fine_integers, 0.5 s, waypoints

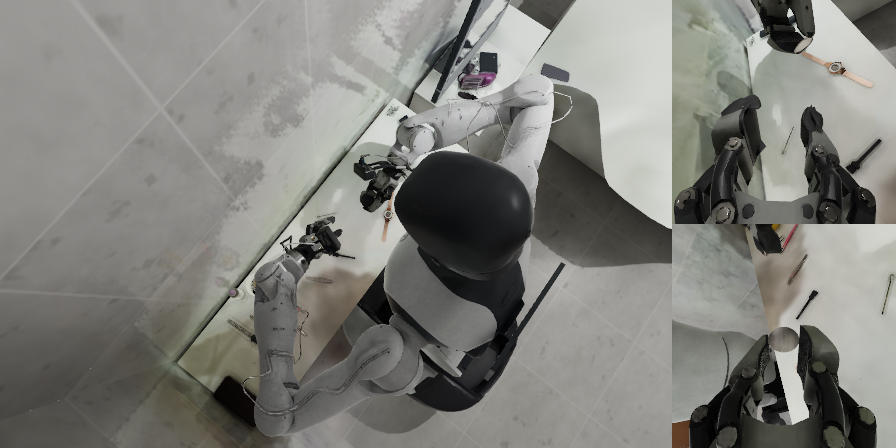R 267 -71 164, -5 91 -41, 75 -24 -62, 27. L 312 42 183, -6 -95 -32, -87 20 -45, 36. Camera 144 247 1383, 13 -17 -98, -78 -62 0
26725,-7102,16399,-18341,-8651,-4973,2682,31207,4211,18256,10488,-18691,12920,3607

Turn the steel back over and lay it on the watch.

23996,-11884,11256,-21186,-14088,-3826,2164,32278,4098,15413,14380,-22144,7814,3622
